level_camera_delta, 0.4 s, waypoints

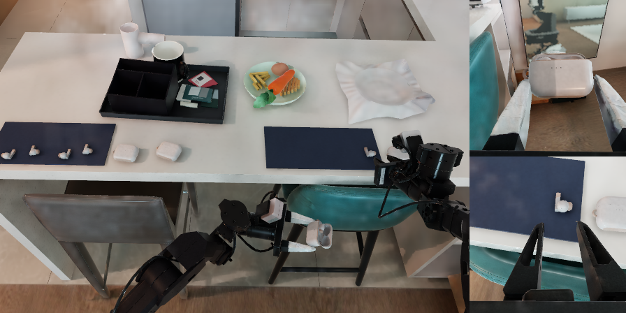R 380 687 524, -14 49 86, 99 -1 17, 33. L 192 748 354, 97 -10 -20, -20 -1 -98, 60. Camera 751, 2 79 61, 100 -2 0

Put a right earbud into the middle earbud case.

R504511523509513501501 L500498499500500500459
